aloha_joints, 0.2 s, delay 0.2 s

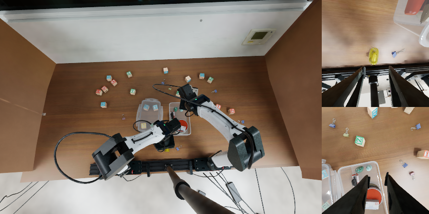R joints 26 92 63 -43 16 38, 331 -137 127, 39 -10 -92, -24 -97 0, 31. L joints -57 96 52 -49 19 -61, 98 -2 61, -30 -16 -94, 11 -98 14, 46. Camera 15 41 918, 36 -2 -93, -5 -100 0
[-0.992, 1.667, 0.916, -0.853, 0.337, -1.061, 0.48, 0.453, 1.598, 1.103, -0.748, 0.274, 0.665, 0.32]

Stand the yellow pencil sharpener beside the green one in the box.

[-0.991, 1.715, 0.855, -0.735, 0.332, -1.082, 0.48, 0.453, 1.598, 1.103, -0.748, 0.274, 0.665, 0.31]
